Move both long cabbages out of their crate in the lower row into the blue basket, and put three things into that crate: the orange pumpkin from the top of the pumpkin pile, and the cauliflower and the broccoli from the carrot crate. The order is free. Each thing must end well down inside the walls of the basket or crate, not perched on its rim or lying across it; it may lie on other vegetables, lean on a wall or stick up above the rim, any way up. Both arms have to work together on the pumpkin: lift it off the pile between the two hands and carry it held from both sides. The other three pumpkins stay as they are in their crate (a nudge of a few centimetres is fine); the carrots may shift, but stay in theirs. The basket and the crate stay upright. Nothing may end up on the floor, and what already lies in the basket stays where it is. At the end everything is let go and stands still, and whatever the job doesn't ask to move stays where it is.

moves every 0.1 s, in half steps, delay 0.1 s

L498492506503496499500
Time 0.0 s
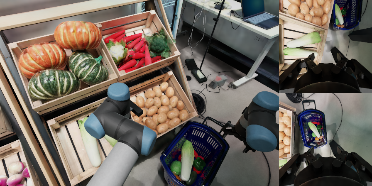C547 R608683340500600498569498428085 L483682351499600499570500428085

L493472523505486498500
L485442550510470495500
L472410575518452492500
L456384594523436490500
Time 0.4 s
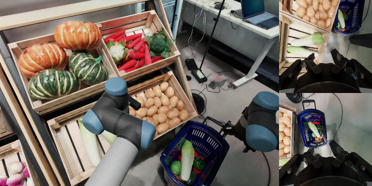C547 R608683340501600498569498428085 L481673358501600505580502440085

L436360608528424487500
L413340617530416483500
L389322618535408481500
L366312612536404477500
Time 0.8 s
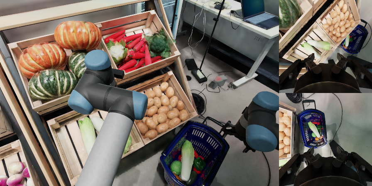C547 R608683340501600498569498428085 L466644379503596527599500488085

L347308598539402476500
L330306577541402475500
L322310557541404475500
L320320535541410475500
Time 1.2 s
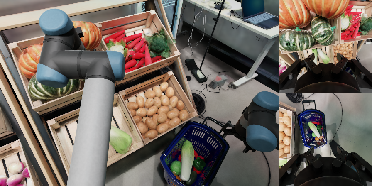C547 R608683340501600498569498428085 L437608394493586551586480546085

L325332515541418475500
L338350494541426477500
L357372482537436480500
L383398477530448483500
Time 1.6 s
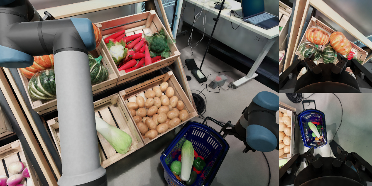C547 R608683340501600498569498428085 L407578395477573565552453571085

L412426479521462489500
L445456486514478492500
L476484495505490498500
L493500502
